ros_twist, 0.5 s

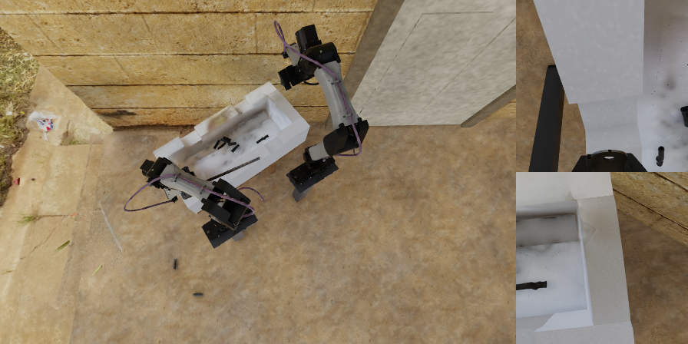R 270 -261 748, 45 -3 -89, -4 -100 1, 87. L 157 239 587, 1 -34 -94, 100 -8 4, 11. Camera -211 201 1585, 27 -17 -95, -54 -84 0

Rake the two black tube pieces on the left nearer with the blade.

right_twist: {linear: {x: 0.000, y: 0.000, z: 0.000}, angular: {x: 0.00, y: 0.00, z: 0.00}}
right_gripper: {position: 0.088}
left_twist: {linear: {x: 0.008, y: -0.112, z: -0.025}, angular: {x: -0.04, y: 0.00, z: 0.09}}
left_gripper: {position: 0.000}
